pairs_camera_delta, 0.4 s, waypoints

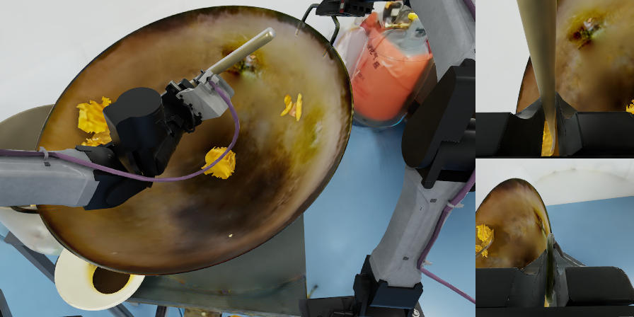R 172 -303 674, -57 -31 76, 81 -11 57, 8. L -107 -126 626, 27 -74 61, 66 61 45, 12. Camera 1418, 4 -64 -77

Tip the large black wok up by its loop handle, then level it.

R: position x=-8 y=+7 z=+5 rotation rx=-2.0 ry=-2.2 rz=-0.2 grip=-8 | L: position x=-46 y=-27 z=-11 rotation rx=+3.9 ry=-11.5 rz=+0.8 grip=-12
